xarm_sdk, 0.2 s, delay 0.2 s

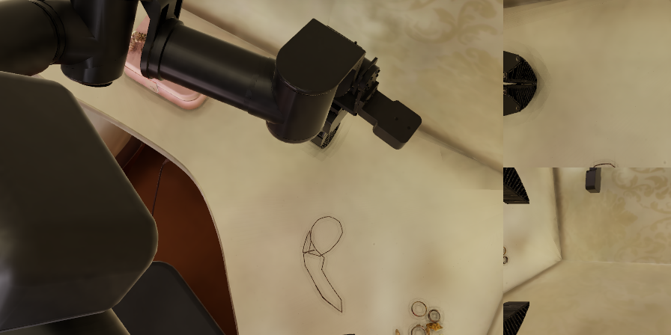R 267 -235 195, 95 13 -28, 14 -99 2, 105. L 462 86 16, 0 0 -100, -97 -23 0, 0. Camera 102 -175 954, 23 29 -93, 78 -63 0
right.set_servo_cartesian([266.8, -235.2, 194.7, 176.8, -74.0, 11.1])
right.set_gripper_position(850)
left.set_servo_cartesian([461.5, 85.8, 15.6, -179.8, -0.3, -76.9])
left.set_gripper_position(0)

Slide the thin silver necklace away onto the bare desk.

left.set_servo_cartesian([459.5, 82.7, 25.2, -179.8, -0.4, -78.4])
left.set_gripper_position(121)
